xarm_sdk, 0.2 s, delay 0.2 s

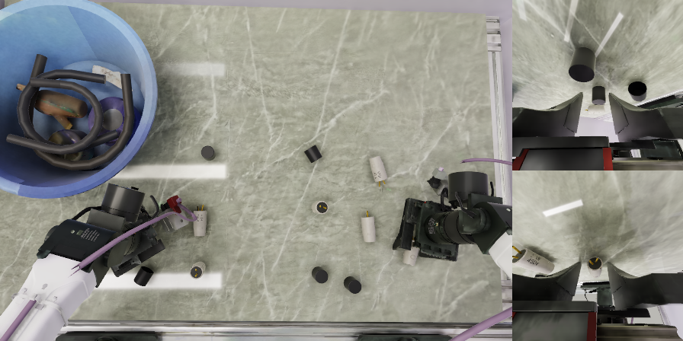R 216 -322 12, -12 4 -99, -23 -97 -1, 56. L 217 285 25, -3 8 -100, -85 -52 -1, 56. Camera 307 29 701, 10 -3 -99, 2 -100 3
right.set_servo_cartesian([216.3, -322.5, 12.2, -179.6, 7.4, -13.5])
right.set_gripper_position(554)
left.set_servo_cartesian([217.1, 284.6, 24.8, -179.3, 4.9, -58.7])
left.set_gripper_position(555)

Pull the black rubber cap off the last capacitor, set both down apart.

right.set_servo_cartesian([220.5, -324.6, 79.4, -180.3, 7.4, -13.5])
right.set_gripper_position(559)
left.set_servo_cartesian([215.0, 284.2, 67.8, -180.2, 5.5, -58.8])
left.set_gripper_position(554)
